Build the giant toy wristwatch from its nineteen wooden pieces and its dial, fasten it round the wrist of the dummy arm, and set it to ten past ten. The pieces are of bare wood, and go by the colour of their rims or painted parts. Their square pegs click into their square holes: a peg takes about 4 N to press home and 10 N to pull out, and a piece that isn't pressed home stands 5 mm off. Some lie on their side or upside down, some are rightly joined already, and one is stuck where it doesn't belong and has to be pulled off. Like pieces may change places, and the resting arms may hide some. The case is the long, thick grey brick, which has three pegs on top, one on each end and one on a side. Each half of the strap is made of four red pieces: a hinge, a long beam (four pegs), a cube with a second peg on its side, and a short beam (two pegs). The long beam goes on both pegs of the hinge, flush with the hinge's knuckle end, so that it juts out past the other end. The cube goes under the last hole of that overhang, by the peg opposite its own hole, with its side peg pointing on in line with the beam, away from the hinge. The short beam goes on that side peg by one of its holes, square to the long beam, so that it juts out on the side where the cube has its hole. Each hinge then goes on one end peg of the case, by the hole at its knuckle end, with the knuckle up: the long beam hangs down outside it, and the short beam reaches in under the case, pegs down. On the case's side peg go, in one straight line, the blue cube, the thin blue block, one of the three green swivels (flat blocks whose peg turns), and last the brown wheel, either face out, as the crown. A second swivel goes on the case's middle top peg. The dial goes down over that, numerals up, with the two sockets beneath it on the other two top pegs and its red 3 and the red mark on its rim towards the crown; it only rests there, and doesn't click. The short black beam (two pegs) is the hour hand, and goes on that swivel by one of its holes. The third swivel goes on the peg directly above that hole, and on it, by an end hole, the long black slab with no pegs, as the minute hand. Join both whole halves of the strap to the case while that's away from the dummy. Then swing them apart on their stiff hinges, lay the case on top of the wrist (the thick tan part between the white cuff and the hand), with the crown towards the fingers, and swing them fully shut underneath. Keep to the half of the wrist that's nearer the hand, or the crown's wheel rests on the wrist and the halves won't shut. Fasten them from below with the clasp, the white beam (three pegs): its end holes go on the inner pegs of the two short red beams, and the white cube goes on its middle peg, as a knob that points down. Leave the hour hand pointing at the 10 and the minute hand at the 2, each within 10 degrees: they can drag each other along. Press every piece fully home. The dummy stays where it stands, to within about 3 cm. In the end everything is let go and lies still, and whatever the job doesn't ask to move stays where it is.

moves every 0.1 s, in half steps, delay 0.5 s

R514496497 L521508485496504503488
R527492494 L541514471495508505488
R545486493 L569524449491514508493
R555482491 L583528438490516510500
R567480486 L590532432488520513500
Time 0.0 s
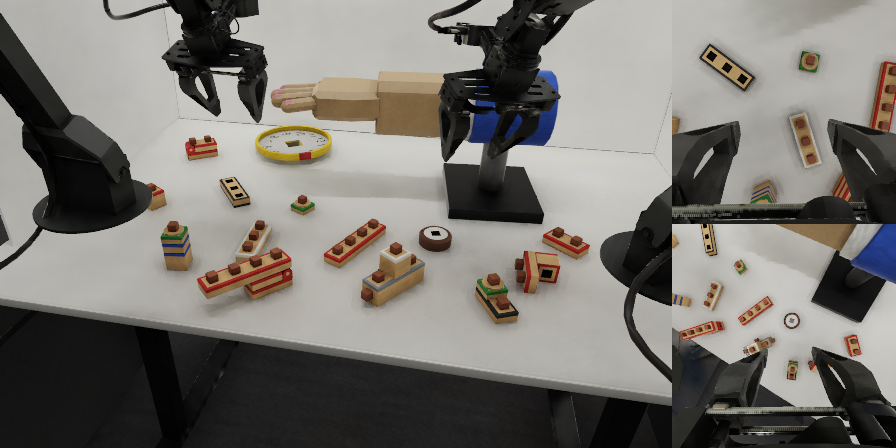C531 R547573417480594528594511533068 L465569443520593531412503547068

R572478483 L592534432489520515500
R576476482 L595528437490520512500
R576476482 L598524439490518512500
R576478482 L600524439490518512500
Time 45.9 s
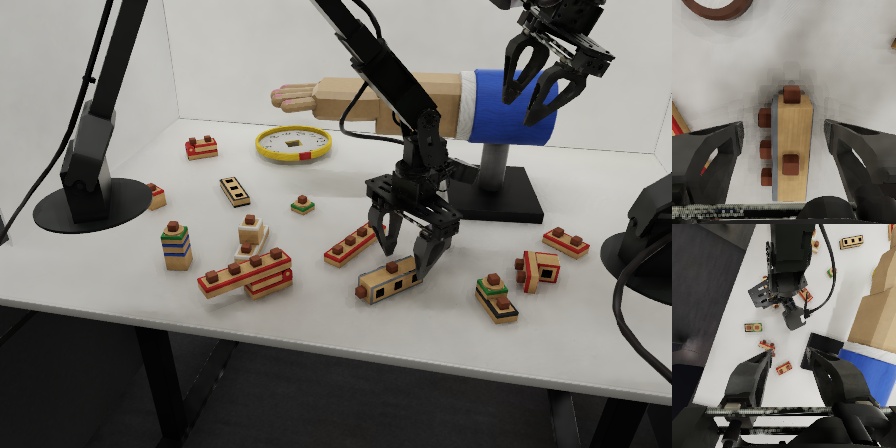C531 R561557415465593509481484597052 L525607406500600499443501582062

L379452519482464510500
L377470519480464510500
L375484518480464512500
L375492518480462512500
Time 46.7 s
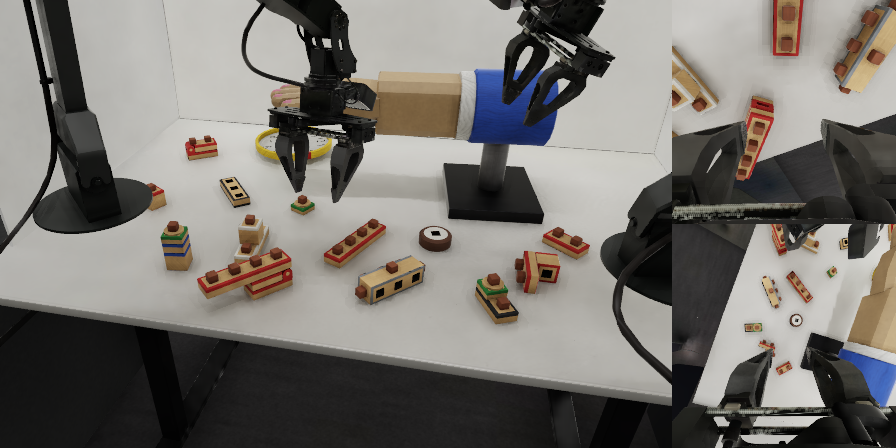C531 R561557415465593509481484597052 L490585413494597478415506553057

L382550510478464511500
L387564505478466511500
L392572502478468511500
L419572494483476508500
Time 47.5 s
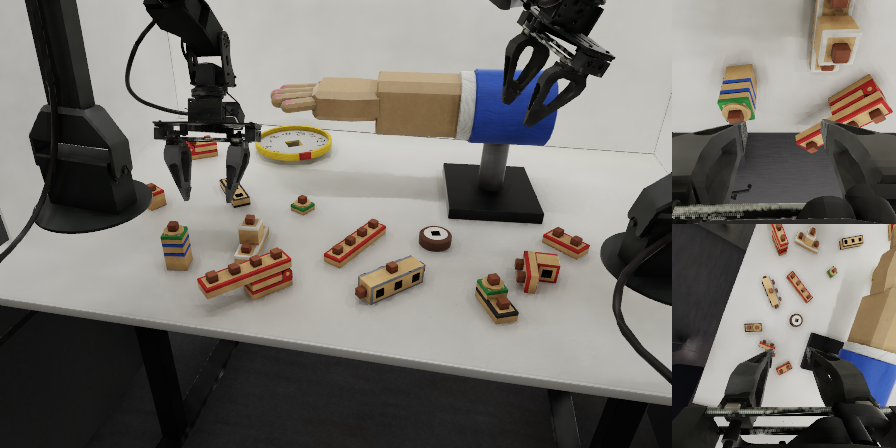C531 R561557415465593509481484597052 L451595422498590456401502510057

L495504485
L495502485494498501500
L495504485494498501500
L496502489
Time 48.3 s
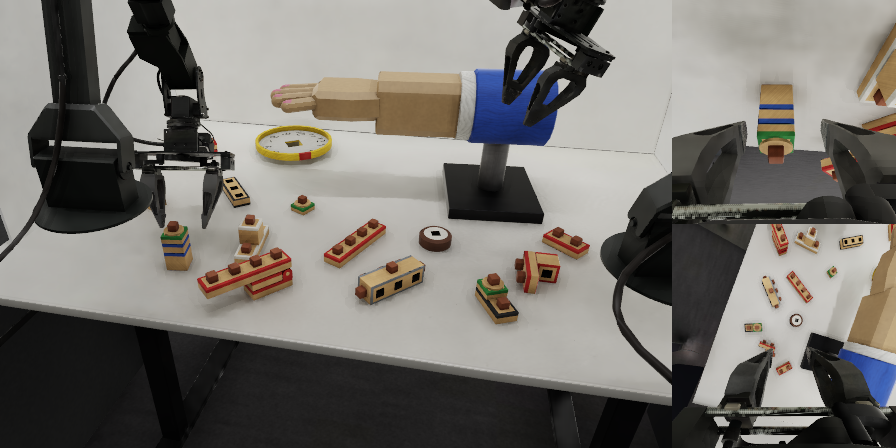C531 R561557415465593509481484597052 L445604421499588452400500503057

hold
hold
L498516492
L499530484500502500500
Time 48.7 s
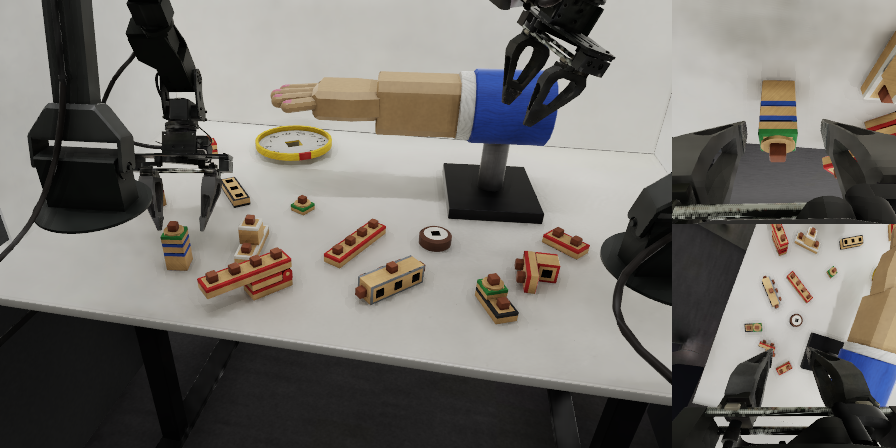C531 R561557415465593509481484597052 L444604420499587451400500503057

L499536484
L500524490
L500520490
L502518489
L500518490
L502516489
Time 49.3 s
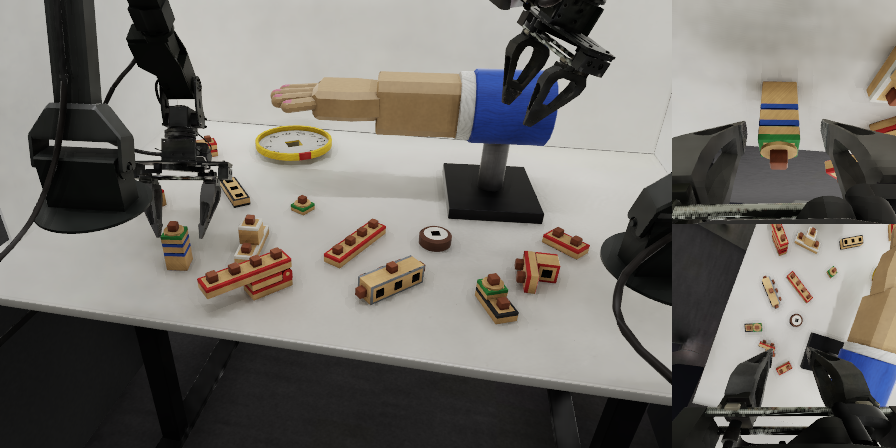C531 R561557415465593509481484597052 L444608418498587451400500503057

L502514491
L502510491
L502510491
L502512491
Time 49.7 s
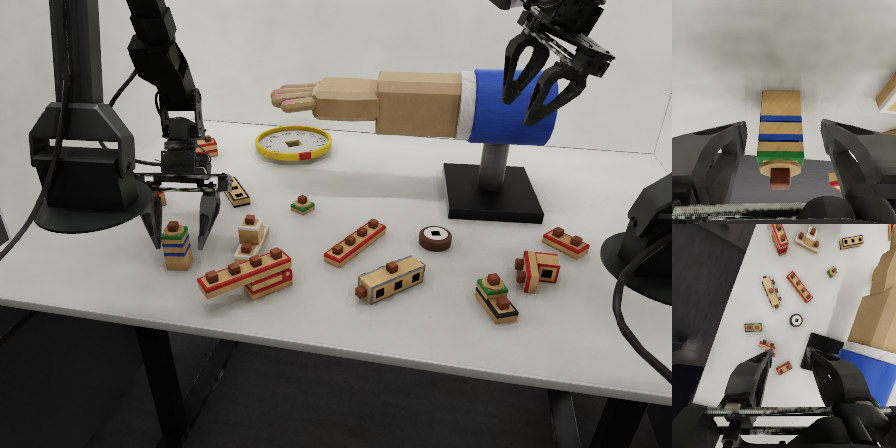C531 R561557415465593509481484597052 L443611417498587451400500503057

L503510493
L503506495
L504502497
hold
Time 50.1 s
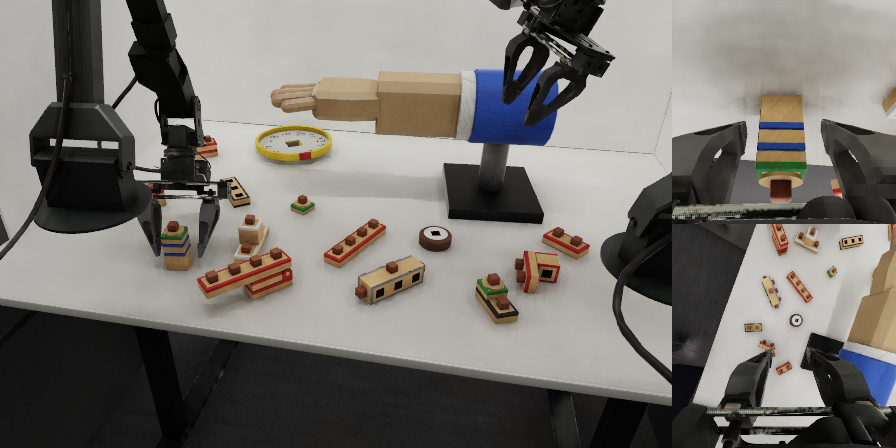C531 R561557415465593509481484597052 L443613415498587451400500503057

L504500499
hold
hold
L502500500500502498460
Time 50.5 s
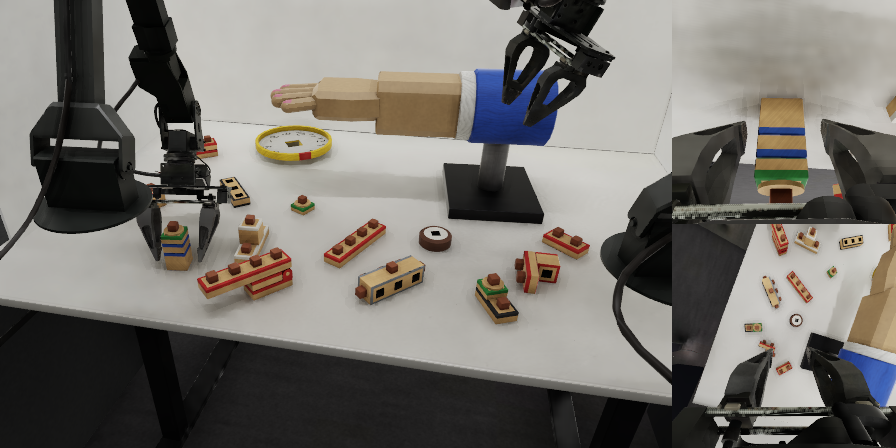C531 R561557415465593509481484597052 L443614415498587451400500503057

L502500500500502500460
L500500500500500500460
L500500500500500500470
L498500500500500500470
L498500498500500500470
hold
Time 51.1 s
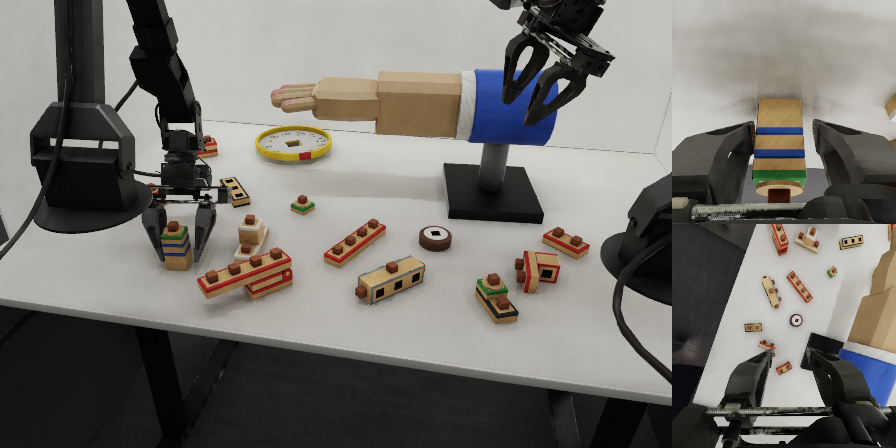C531 R561557415465593509481484597052 L444614415498587451400500504031

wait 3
R494508493490512500500 L504476499
R489518486480522502500 L506456499500498500490
R483530475466536503500 L536436499502490500490
R477540466458546503500 L564432493502486500490
R472542463454550503500 L594436489502482500490
R472542463452552504500 L605442484500480500490
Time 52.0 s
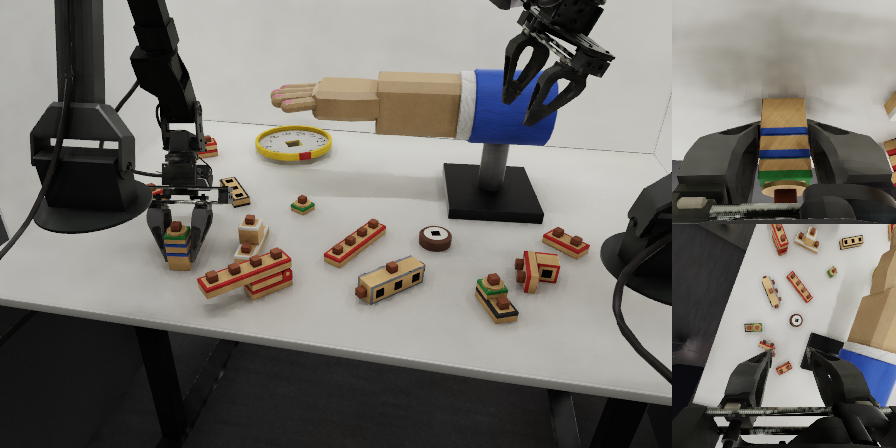C531 R561557414465593508486486598052 L444612414498587450400500504031

R470544461450552504500 L611452483502478498490
R469544459450554504500 L616456486502478498490
R470542461450552504500 L620464490504476497490
R472544461450552504500 L623470491504476497490
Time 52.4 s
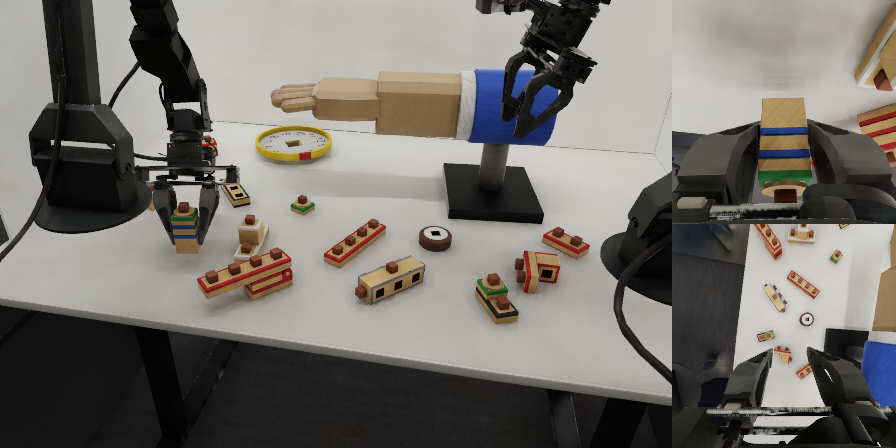C531 R558562410464593497512507599052 L452603412502587450400500496031

R470542461450552504500 L625474491503476495490
R472542461452554504500 L627476492505476495490
R472542463452556504500 L629480492505474495490
R472544463452556504500 L629486490503476495490
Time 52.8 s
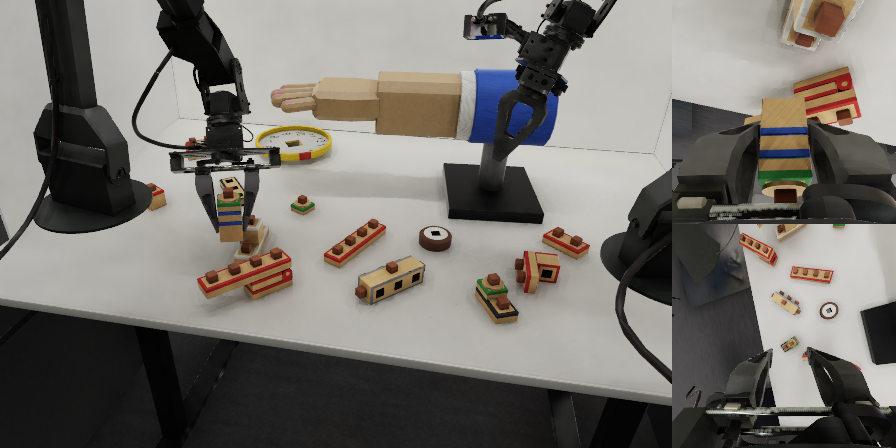C531 R553569403459589483544536582052 L471596408508586450402498481031

R474542464452556504500 L630498487501476496490
R474542464450556504500 L630506486501476496490
R476540464452556504500 L626516486503476495490
R476540464452556504500 L622522487503476495490
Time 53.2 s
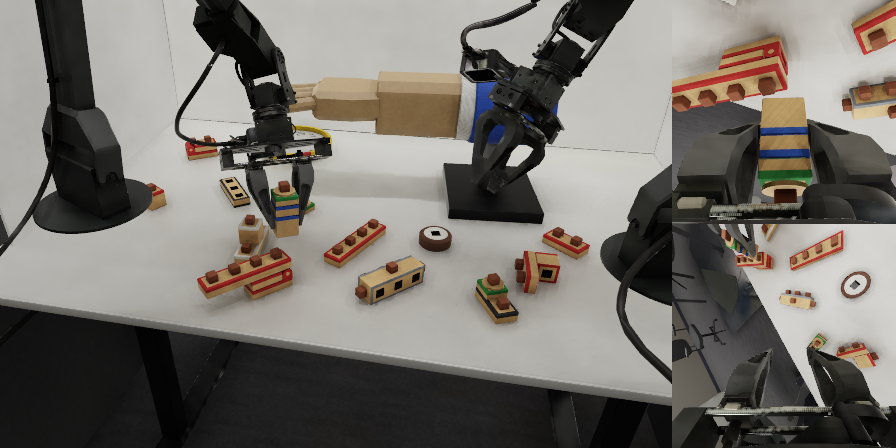C531 R548576397449582472565557550052 L490593405516587453406499466031

R479536468458548503500 L590534492502484498490
R482530473464540501500 L561544498501490496490
R490518482480524500500 L535528503501494496490
R498508488490510500500 L524508505
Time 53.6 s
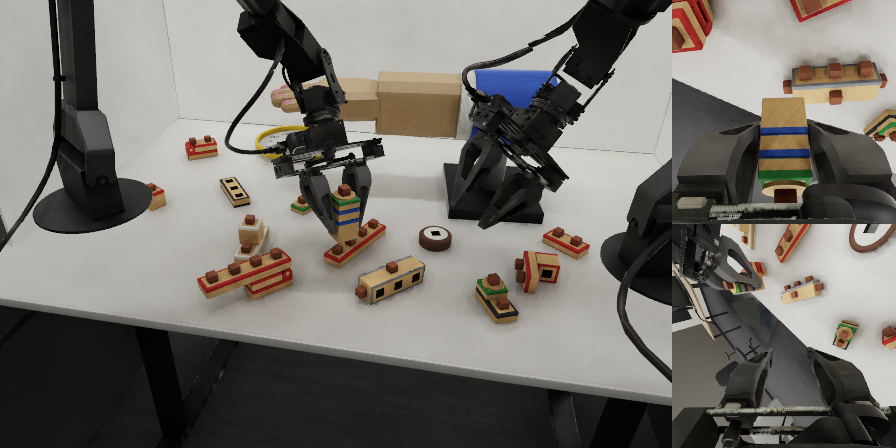C531 R543583391437572469574567506052 L510595402523587456412499452031

R501504494 L519496504
R503502493 L517494503
R501502494 L517494503
R501502494 L517492503
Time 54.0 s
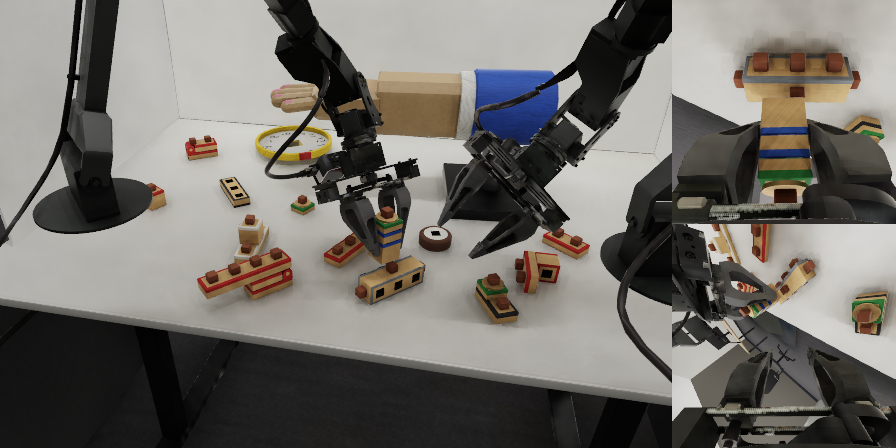C531 R539588387429565472571566474052 L520602401526587458416498445031

R501500494 L513494501
R501500496 L506496501
L504498501
L503498504
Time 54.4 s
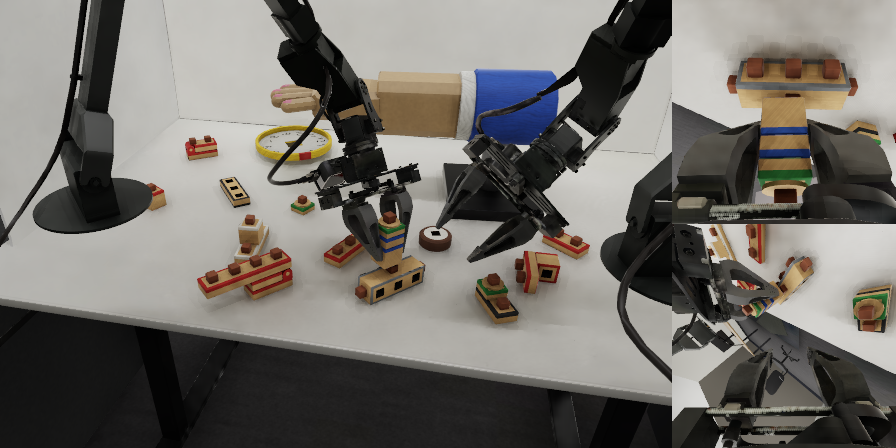C531 R539588387429565472570566473052 L521602401527587458417499444031

hold
hold
hold
L499504496
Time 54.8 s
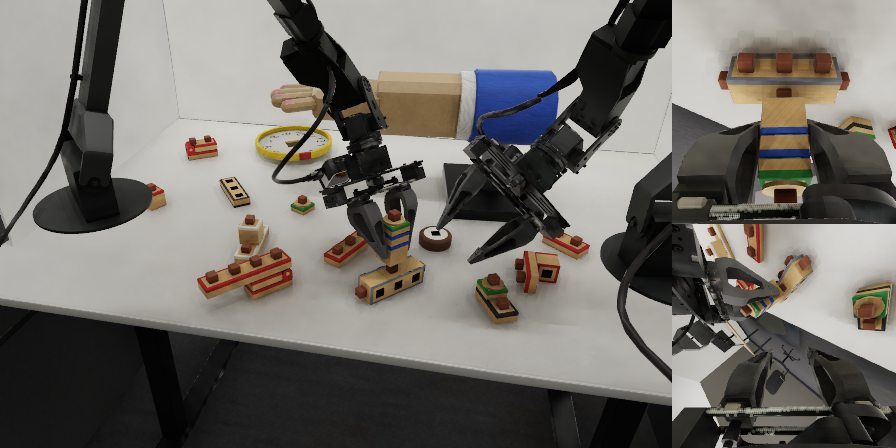C531 R539588386429564472570565472052 L523602401528587458417500445031

L499508494
L497510495
L497508496
L495508495
L493508497
L493508497
L493508497
L493506497
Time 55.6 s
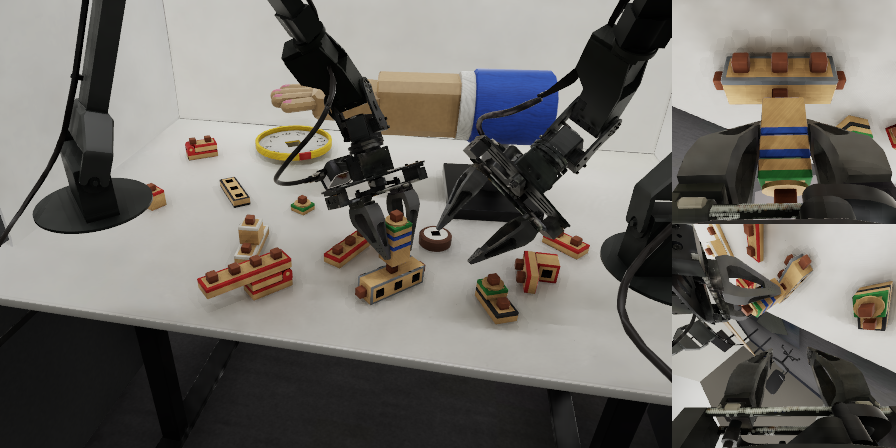C531 R539588386429564471570565472052 L523602401529586459417501445031

L495506495
L493506495
L493508495
L495506497
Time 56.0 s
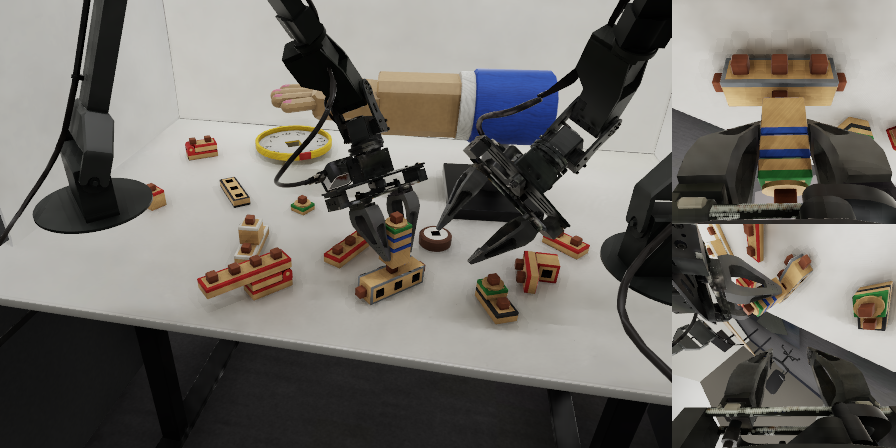C531 R539588386429564471570565472052 L523603401529586459417501445031

L495504497
L498504498
hold
L500502500
L498504500
